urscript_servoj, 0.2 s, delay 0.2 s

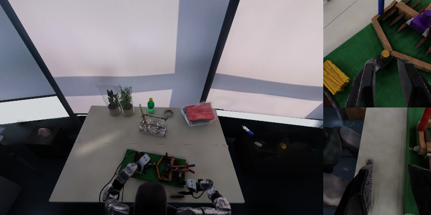R joints -20 -80 59 10 53 -41 64, 178 -151 64, 1 91 -42, 100 0 2, 40. L joints -35 33 -17 -24 -31 72 -24, 313 30 96, 48 -65 -59, -80 -60 1, 25. Camera -104 -17 1073, 69 -1 -73, 2 -100 3
servoj([-0.3414, -1.3882, 1.0348, 0.1721, 0.9203, -0.7077, 1.1084]) # right
rq_move(132) # right
servoj([-0.6104, 0.5819, -0.2962, -0.4223, -0.5482, 1.2507, -0.4244]) # left
rq_move(177) # left

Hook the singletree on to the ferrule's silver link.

servoj([-0.2418, -1.3699, 0.9704, 0.2955, 0.8804, -0.8008, 1.1960]) # right
servoj([-0.6109, 0.5841, -0.2923, -0.4241, -0.5510, 1.2528, -0.4244]) # left
rq_move(175) # left
